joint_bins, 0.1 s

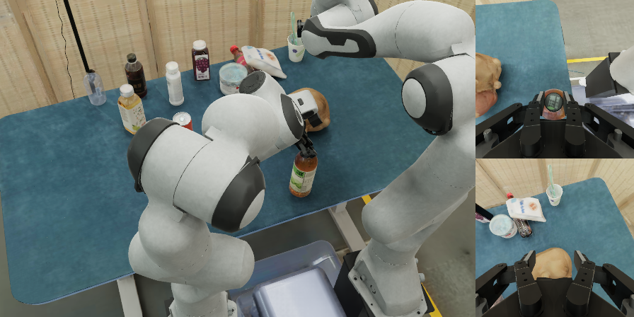R joints 15 -10 -12 -131 -15 145 -18, 583 -239 334, 41 -10 -91, -24 -97 0, 59. L joints -24 -16 -25 -152 -58 148 45, 294 -124 219, 0 -51 -86, -100 2 -1, 28. Camera -471 276 1277, 59 -15 -80, -26 -97 0

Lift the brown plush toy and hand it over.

128 129 128 130 128 127 127 176 128 130 127 129 129 129 127 1
